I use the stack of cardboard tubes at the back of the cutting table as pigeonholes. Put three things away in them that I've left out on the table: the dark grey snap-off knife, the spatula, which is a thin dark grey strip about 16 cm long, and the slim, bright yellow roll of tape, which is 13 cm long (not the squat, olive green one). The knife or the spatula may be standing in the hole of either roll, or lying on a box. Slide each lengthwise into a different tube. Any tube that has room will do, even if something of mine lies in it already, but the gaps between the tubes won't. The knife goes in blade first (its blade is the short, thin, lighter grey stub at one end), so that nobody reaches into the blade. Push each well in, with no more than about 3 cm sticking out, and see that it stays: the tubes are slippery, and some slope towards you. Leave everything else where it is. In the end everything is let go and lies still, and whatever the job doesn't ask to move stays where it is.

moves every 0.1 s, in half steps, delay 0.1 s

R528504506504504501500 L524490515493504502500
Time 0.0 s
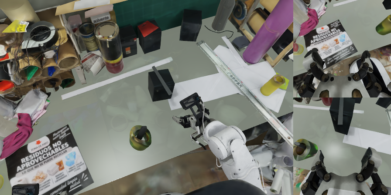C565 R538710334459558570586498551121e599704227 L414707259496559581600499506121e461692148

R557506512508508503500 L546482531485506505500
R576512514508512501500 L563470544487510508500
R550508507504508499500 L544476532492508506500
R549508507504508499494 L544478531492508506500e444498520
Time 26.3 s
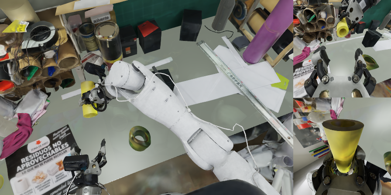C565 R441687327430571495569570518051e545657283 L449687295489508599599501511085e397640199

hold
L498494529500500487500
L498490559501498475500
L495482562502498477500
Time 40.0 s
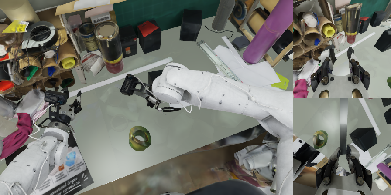C565 R501692338473593525532484593018e591629296 L427691344516516597597513481038e410624227

R474488482503478497490 L505494444499536508505
R474488484503478497490 L505494444499536508505
R474488484504478495490 L503496444499536508505
R476488485506480496490e482476498 L503494444499536508500
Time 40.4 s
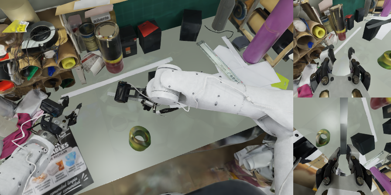C565 R496690334472593523516481597018e588627296 L430691333541519589588518455042e406622220

R476488483505478498490e482474498 L500494445499534510500
R478488484503478497490 L500494445499534510500e490498480
R476488483504478495490 L502494446499536508505e491502484
R474488482504478495490 L504492448502536507505
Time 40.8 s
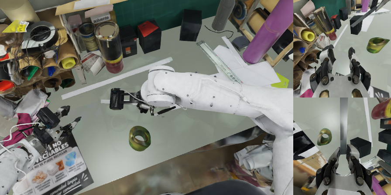C565 R491688330471593521500479598018e584624296 L432690321563523575571522433044e404620217

R474488484503478497490 L506496447499536508505
R476488485503480497490 L505500444497536509500
R476486485505480498490 L505494451499534508500
R478488486503482497490 L504496459500528506500
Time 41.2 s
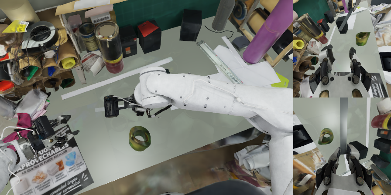C565 R486686327471594518484477596018e580623296 L434689309579527555550525417050e404620217

R482490490503486499490 L503498467500522506500
R482490490503486499490e485480495 L500500483499512504500e497506497
R482488490503486499490e485478495 Le494508492
R486490493503488497490
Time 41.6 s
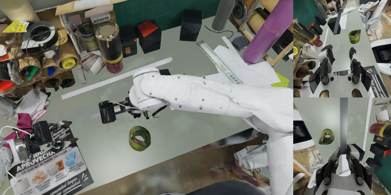C565 R483685324470594516473475593018e577621296 L435688304585530544537526411050e404620217

R491494497503492499490
R491496495501494498490
R491496495501492498490
R489494494503492499490
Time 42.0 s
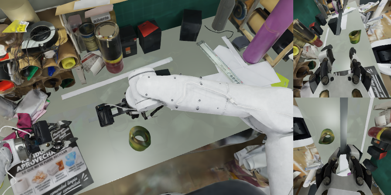C565 R481684323471594515467475591018e575619295 L435688304585529545538526411050e404620217

R491494495502492501490
R489494494500492500490
R491494495500494500490
R494494498
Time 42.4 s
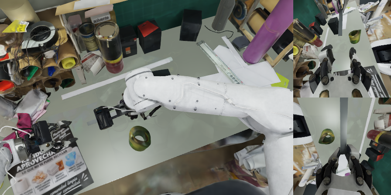C565 R479683322471595514462475589018e574619295 L435688304584530545538526411050e404620217

R498496499
R498496499
R498496499
R498496499
hold
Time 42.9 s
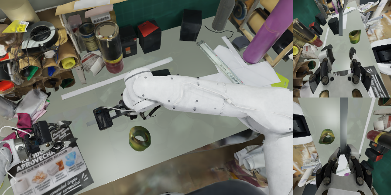C565 R479683321471595514461475589018e574619295 L435688304584530545538526411050e404620217

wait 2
L522492510499500504500
L540486519498500506500
L548476519501502504500
L539480516501502504500
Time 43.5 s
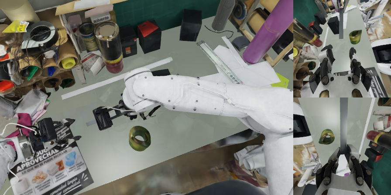C565 R479683321470594514461474589018e574619295 L439687306583533545538526411050e405618217

L531486513501502503495
L528490510500502500495
L523494508
L519494507
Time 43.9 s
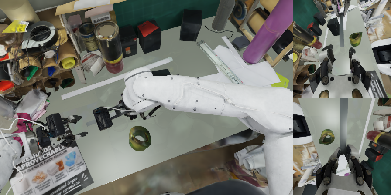C565 R479683321470594514461474589018e574618295 L444686308583534544537526411046e406616218

L517496506
L517496506
L515494505
L515494505
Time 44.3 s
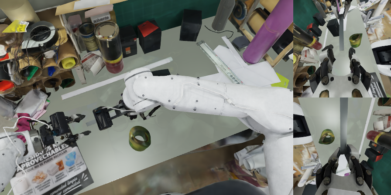C565 R479683321470594514461474589018e574618295 L447685309583534544536526411046e406615219

L515494505
L511496504502500501460
L506496502502500501460e497504497
L502496501500500500468
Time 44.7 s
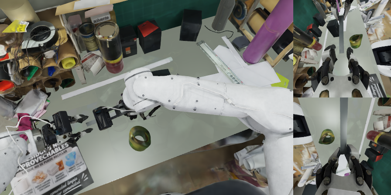C565 R479683321470594514461474589018e574618295 L449685310583534544536526411023e406615219

L502498501501500498487
L502498501501500498487
L502498501500500500487
hold
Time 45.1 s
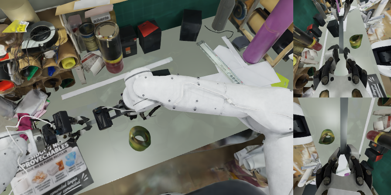C565 R479682321470594514461474589018e574618295 L449685310583534544536527411014e406616218

hold
hold
hold
R500502500501500498533
R500502500501500498533
